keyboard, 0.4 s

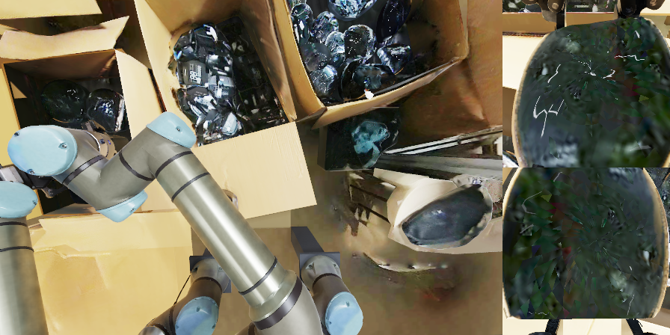R -402 597 -16, -31 95 0, -36 -12 93, 45. L -511 596 -61, 45 86 24, 36 7 -93, 61. Camera 1089, 1 99 -13, 100 -1 0

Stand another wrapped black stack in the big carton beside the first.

R> a17 f1 w2 q1 x1 L> a17 f1 w1 q1 x1
